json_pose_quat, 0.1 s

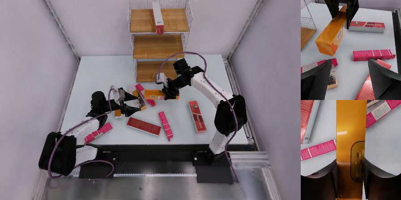R 320 -63 158, 1 69 -72, 100 2 3, 38. L 251 92 191, 26 -96 -4, -97 -26 0, 68. Camera -173 9 947, 50 1 -86, 0 -100 -2
{"right": {"position": [0.320, -0.063, 0.158], "rotation": [0.256, -0.648, -0.665, -0.270], "gripper": 0.038}, "left": {"position": [0.251, 0.092, 0.191], "rotation": [0.420, 0.571, -0.439, 0.552], "gripper": 0.068}}

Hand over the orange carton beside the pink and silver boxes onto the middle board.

{"right": {"position": [0.280, -0.055, 0.173], "rotation": [0.300, -0.571, -0.730, -0.226], "gripper": 0.000}, "left": {"position": [0.242, 0.093, 0.175], "rotation": [0.426, 0.577, -0.444, 0.538]}}
